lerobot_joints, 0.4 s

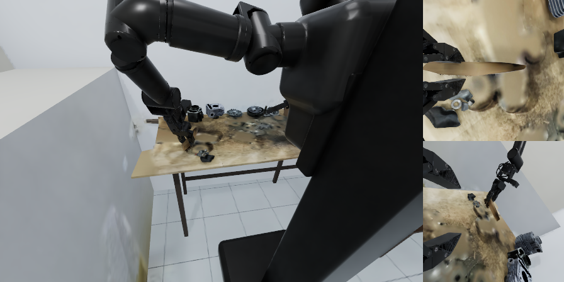R joints -17 -48 29 -109 -52 40 51, 359 -41 185, -3 94 -33, 84 -16 -53, 84. L joints -42 106 -86 -121 73 16 0, 278 433 67, 39 -18 -90, -41 -91 0, 30. Camera -447 413 555, 82 -12 -55, -15 -99 0
{"right_j1.pos": -17.2, "right_j2.pos": -47.6, "right_j3.pos": 28.7, "right_j4.pos": -109.1, "right_j5.pos": -51.9, "right_j6.pos": 40.2, "right_j7.pos": 51.2, "right_grip.pos": 82, "left_j1.pos": -42.5, "left_j2.pos": 105.5, "left_j3.pos": -86.5, "left_j4.pos": -121.3, "left_j5.pos": 72.6, "left_j6.pos": 16.2, "left_j7.pos": 0.2, "left_grip.pos": 29}

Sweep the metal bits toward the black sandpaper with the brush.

{"right_j1.pos": -17.2, "right_j2.pos": -47.6, "right_j3.pos": 28.7, "right_j4.pos": -109.1, "right_j5.pos": -51.9, "right_j6.pos": 40.2, "right_j7.pos": 51.2, "right_grip.pos": 83, "left_j1.pos": -42.8, "left_j2.pos": 104.8, "left_j3.pos": -85.1, "left_j4.pos": -120.4, "left_j5.pos": 72.6, "left_j6.pos": 18.5, "left_j7.pos": -0.6, "left_grip.pos": 25}
